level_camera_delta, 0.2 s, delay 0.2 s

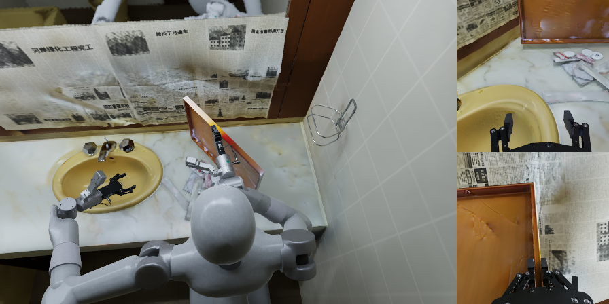R -61 952 605, -27 1 96, 4 -100 2, 9. L -451 1154 457, 65 43 63, 70 0 -71, 71. Camera 1320, 0 89 46, 100 0 0

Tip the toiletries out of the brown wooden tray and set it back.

R553508511490506509491 L500500500
